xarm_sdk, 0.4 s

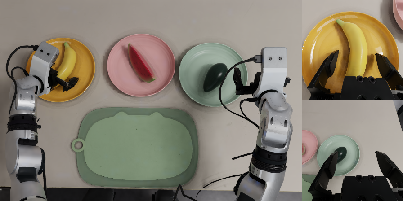R 414 -287 158, 81 7 -59, 9 -100 0, 82. L 429 214 18, 60 -33 -73, -47 -88 1, 81. Camera 81 -59 932, 29 2 -96, 7 -100 0
right.set_servo_cartesian([414.4, -286.6, 157.7, 179.9, -54.1, 5.3])
right.set_gripper_position(846)
left.set_servo_cartesian([429.2, 214.5, 17.6, 179.2, -43.4, -27.6])
left.set_gripper_position(842)

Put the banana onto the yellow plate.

right.set_servo_cartesian([414.3, -286.8, 157.6, 179.8, -54.1, 5.3])
right.set_gripper_position(850)
left.set_servo_cartesian([426.9, 217.8, 27.7, 179.6, -44.1, -27.7])
left.set_gripper_position(850)
